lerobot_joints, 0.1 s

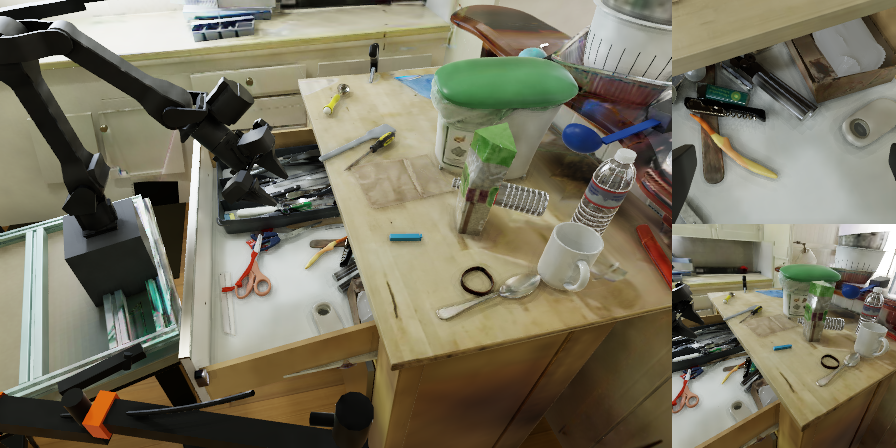R joints -16 85 40 -2 14 16, 349 -140 67, 57 -41 -71, -59 -80 -2, 85. Camera 147 -796 587, 34 66 -68, 89 -46 -1
{"j1.pos": -15.7, "j2.pos": 85.1, "j3.pos": 40.4, "j4.pos": -2.4, "j5.pos": 13.6, "j6.pos": 15.7, "grip.pos": 99}

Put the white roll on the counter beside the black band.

{"j1.pos": -19.8, "j2.pos": 99.1, "j3.pos": 39.7, "j4.pos": 9.8, "j5.pos": 17.2, "j6.pos": 20.5, "grip.pos": 96}
